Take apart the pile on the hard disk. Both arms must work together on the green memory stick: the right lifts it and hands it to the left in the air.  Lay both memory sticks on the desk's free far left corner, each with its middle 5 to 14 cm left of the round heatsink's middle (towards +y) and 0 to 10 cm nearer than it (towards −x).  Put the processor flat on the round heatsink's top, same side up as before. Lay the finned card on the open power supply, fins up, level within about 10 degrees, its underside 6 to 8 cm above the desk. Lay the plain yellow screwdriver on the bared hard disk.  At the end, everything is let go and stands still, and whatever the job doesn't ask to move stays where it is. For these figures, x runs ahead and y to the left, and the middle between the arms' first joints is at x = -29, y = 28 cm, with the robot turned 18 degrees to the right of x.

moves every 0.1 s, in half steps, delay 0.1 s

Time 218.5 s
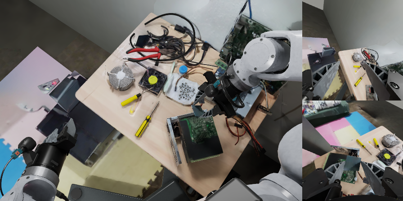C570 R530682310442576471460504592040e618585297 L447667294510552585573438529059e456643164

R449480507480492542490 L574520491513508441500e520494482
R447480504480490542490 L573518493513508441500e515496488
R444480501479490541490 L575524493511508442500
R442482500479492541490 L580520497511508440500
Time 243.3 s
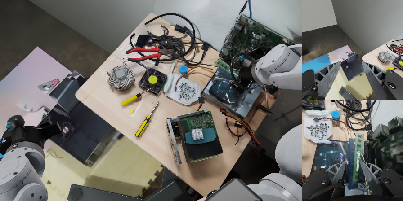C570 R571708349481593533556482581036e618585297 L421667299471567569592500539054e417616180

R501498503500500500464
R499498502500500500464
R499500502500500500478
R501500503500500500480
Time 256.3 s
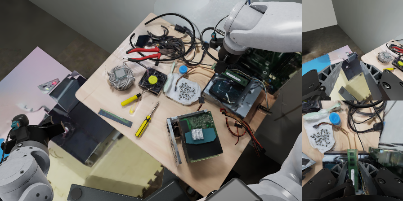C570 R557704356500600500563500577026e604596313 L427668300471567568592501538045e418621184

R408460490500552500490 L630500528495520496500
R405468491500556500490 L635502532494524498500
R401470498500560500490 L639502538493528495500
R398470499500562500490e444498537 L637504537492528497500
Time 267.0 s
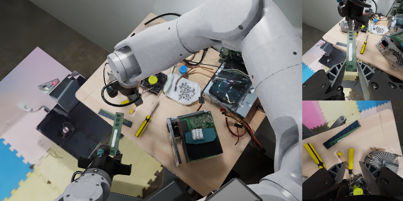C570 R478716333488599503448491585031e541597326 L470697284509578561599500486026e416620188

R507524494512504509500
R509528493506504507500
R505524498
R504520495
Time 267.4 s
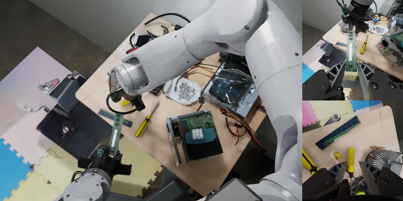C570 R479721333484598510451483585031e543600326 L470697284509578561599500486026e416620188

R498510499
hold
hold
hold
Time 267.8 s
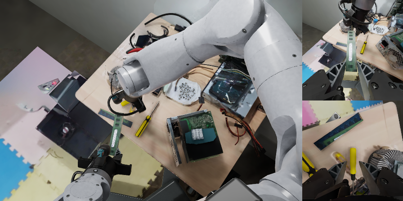C570 R479722333484598510451483585031e543602326 L470697284509578561599500486026e416620188

hold
R500498500500500500469
R500498500500500500469
R500500500500500500483
R500500500500500500486
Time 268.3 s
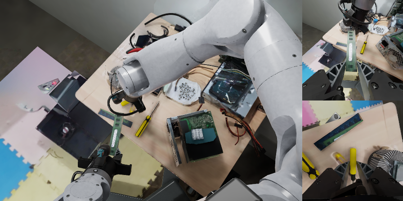C570 R479722333484598510451483585015e543601326 L470697284509578561599500486026e416620188

R500500500500500500486
R500500500500500500486
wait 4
R502472501
R504446499
R521406506
R537380509499500504490
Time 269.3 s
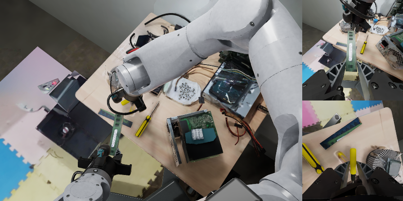C570 R481713332484598509450484585015e549595327 L470697284509578561599500486026e416620188

R571382515497502508490
R599396521499502508490
R625428520498504506490
R632448518497504508490
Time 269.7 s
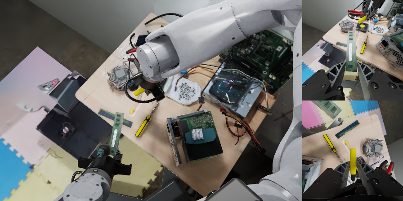C570 R498694334480598508450483585015e571581327 L470697284509578561599500486026e416620189

R641474515495504507490 L501506515500498500490
R641486515495506509490 L502512529500496500490
R641502515495506509490e651532414 L503520550499474502490
R637512516495506509490 L504526565499456502490
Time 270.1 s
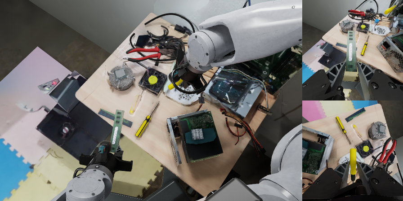C570 R527691337476597505449483585015e599582314 L469699289502579562600502495026e419626194

R634526513495508509490 L520528569501448496490
R629532515497508509490 L516530566501442496490
R603538510497510509490 L518530562501442498490
R584540509497510508490 L520530561501442498490
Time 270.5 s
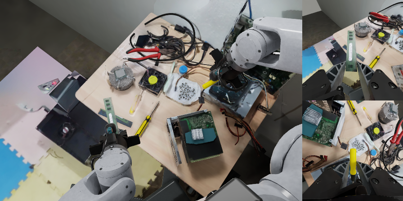C570 R552697339473596503451483586015e619595295 L470704302477578558594501535026e433641207

R556534504e511508476 L519532560499440497490e616568566
R536532500 L517534559499440497490e625554567
R515518499 L517536557499442496490
R507508498 L515538559499444497490
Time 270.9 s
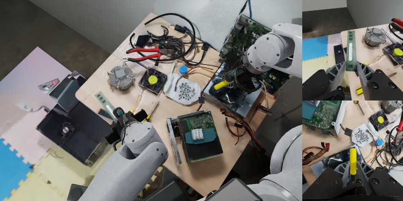C570 R561703340472596503453483587015e622599289 L472711314456578544571500571026e454651222

L510538553498454499490
L510538548500464500490e596490565
L505534532500480500490e567492537
L510534514497492497490
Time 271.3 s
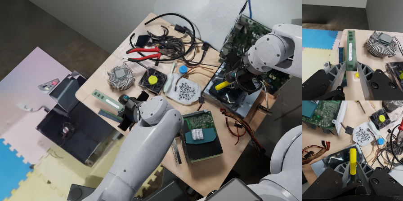C570 R561703340472596503453484587015e622599290 L473717324446578532550500586026e470651234

L503520503
L500506500
hold
hold
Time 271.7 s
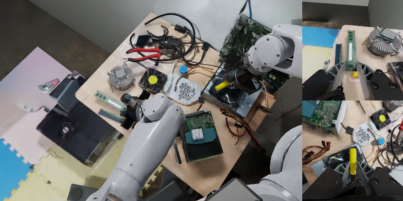C570 R561703340472596503453484587015e622599290 L474720324446578531550500587026e474650236

L500508500
L501514498
L501510498
L503510499
L503514499
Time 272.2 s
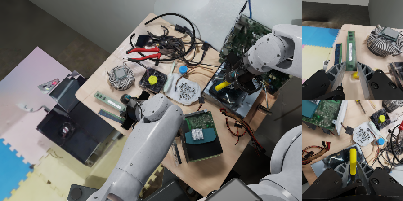C570 R561703340472596503453484587015e622599290 L473722324446578531549500587026e474650236

L503512497
L503508497
L503506499
L503508499
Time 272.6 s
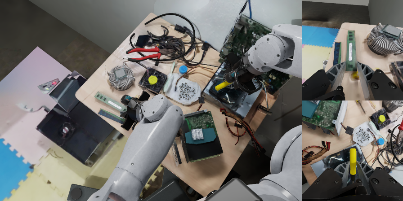C570 R561703340472596503453484587015e622599290 L473723324446578531549500587026e475650236

L503508499e513504494
L503508499e513504494
L504512495
L501510496
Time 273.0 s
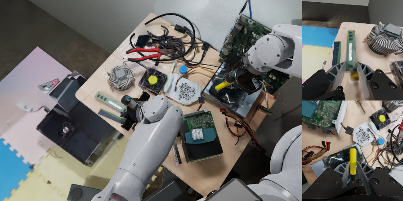C570 R561703340472596503453484587015e622599290 L474724324446578531550500587026e476650236

L500500500
hold
hold
hold
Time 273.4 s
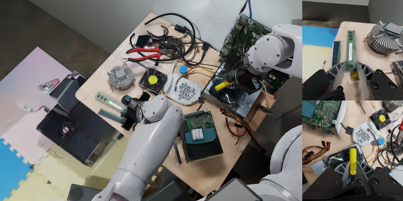C570 R561703340472596503453484587015e622599290 L474724324446578531549500587026e476650236

hold
R500502500
R500506500
R500508500
R500508500
R498508499
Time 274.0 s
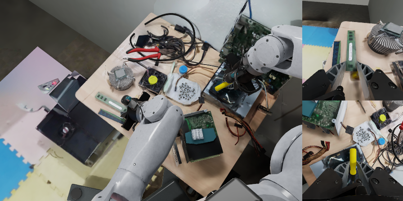C570 R561705340472596503453484587015e621599291 L474724324446578531549500587026e476650236

R500508500
R500508500
R500508500
R500506500
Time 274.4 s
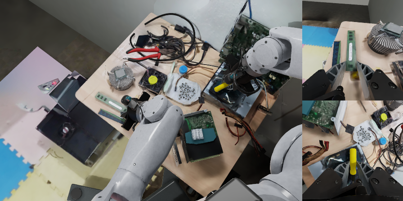C570 R560706340472596503453484587015e620598293 L474724324446578531549500587026e476650236

R500506500
R500506500
R500506500
R500506500
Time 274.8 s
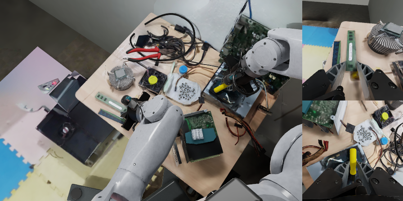C570 R560708340472596503453484587015e620597294 L474724324446578531549500587026e476650236

R502506501
R500500500
R500500500
hold
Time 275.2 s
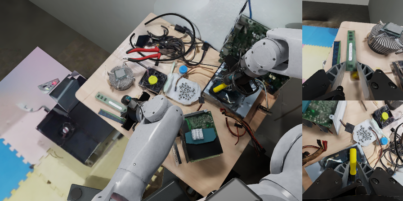C570 R560708340472596503453484587015e619596295 L474724324446578531549500587026e476650236

hold
hold
hold
R500500500500500500520 L500500500502500501514
R500500500500500500520 L500500500502500501514
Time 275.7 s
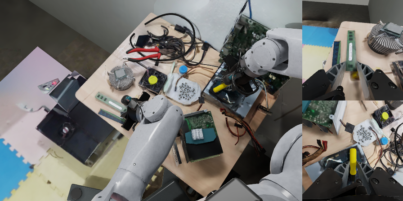C570 R560708340472596503453484587018e619596296 L474724324446578531549500587027e476650236

R500500500500500500516 L500500500500500500512
hold
hold
hold
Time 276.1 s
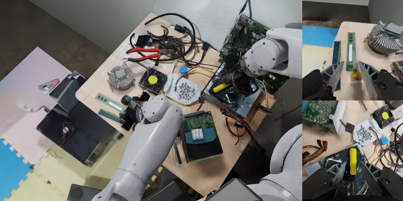C570 R560708340472596503453484587033e620597294 L474724324446578531549500587038e475651235

hold
R498478499 L500478500
R498454499 L498454499
R482418502 L482416496504510501500
R473392505 L468392488504518501500
R460392515 L444386473506528502500e431522420
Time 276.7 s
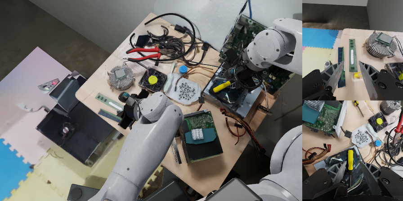C570 R557692341473596502452485587033e622599289 L470710322447578533555501584039e469652229

R460408517 L431388466508536503500e429518404
R467434515 L414404449506538502500
R475454516e493482519 L409410446506540502500
R488478510e498484512 L397420439505536504500
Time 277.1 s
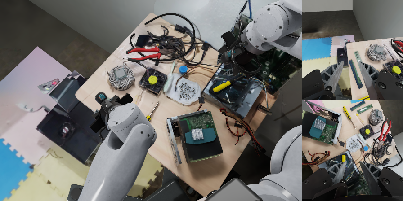C570 R551678344471596503453484587033e622599288 L456690314459577549576499565039e452652211

R499494504 L396430436505534504500e404452384
R503502499 L405448440504526506500e422446393
L417462442502520505500
L444478456501512503500
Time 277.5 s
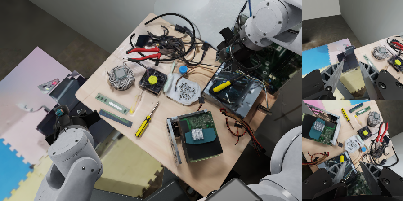C570 R550678344472596503453483587033e622598290 L439679303470575559588499547039e435644193

L457486467
L485494484
L493496495
hold
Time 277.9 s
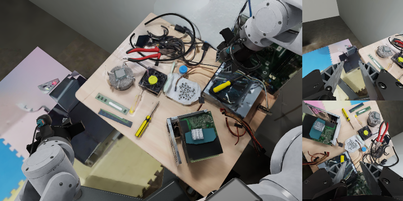C570 R551678344472596503453484587033e622598290 L433678299469574559589500546039e430638186

hold
hold
hold
hold
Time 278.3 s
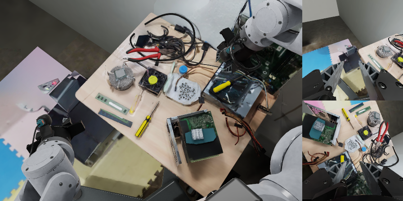C570 R551678344472596503453484587033e622598290 L433678299469574559589500546039e430638186

hold
hold
hold
hold
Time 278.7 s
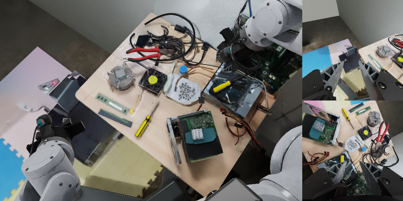C570 R551678344472596503453484587033e622598290 L433678299469574560589500546039e430638186

hold
hold
hold
hold
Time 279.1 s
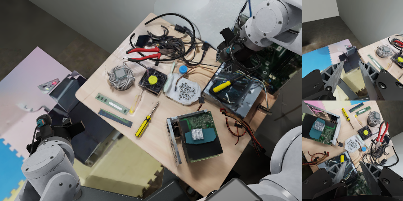C570 R551678344472596503453484587033e622598290 L433678299469574560589500546039e430638186

done
